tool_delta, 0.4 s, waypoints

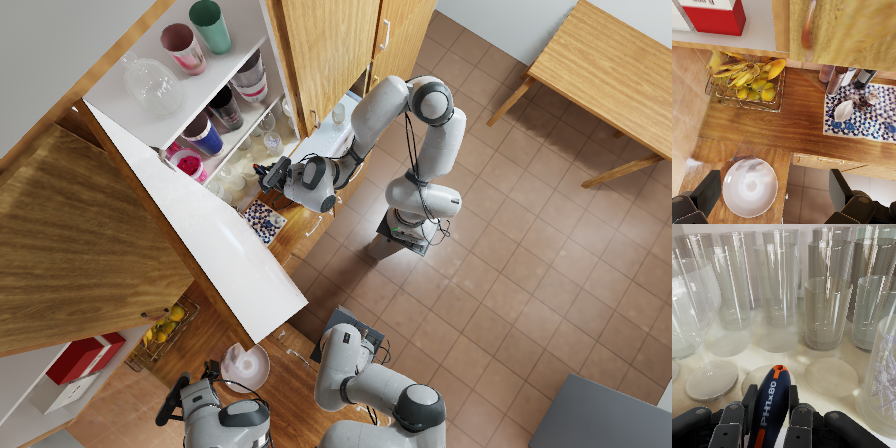R -287 1165 422, -75 44 49, 57 6 82, 30. L -404 1005 -276, -45 87 22, 47 1 88, 89. Camera 1785, 0 98 18, 100 0 0

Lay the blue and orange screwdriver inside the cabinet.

R523485572518498491470
